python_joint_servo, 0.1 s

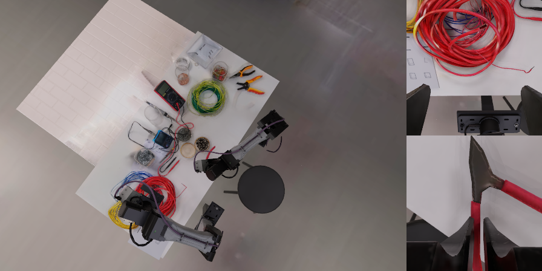R joints 73 104 66 -27 16 28, 146 53 50, 39 31 -87, 65 -76 2, 9. L joints 10 86 111 -86 5 10, 284 349 323, 49 -1 -87, -3 -100 0, 87. Camera 146 136 1351, 10 -15 -98, -83 -56 0
right.servo_j([1.272, 1.823, 1.157, -0.464, 0.285, 0.491])
right.gripper.move(0.009)
left.servo_j([0.177, 1.504, 1.944, -1.504, 0.095, 0.174])
left.gripper.move(0.087)

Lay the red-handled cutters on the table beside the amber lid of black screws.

right.servo_j([1.301, 1.940, 1.215, -0.402, 0.390, 0.619])
right.gripper.move(0.000)
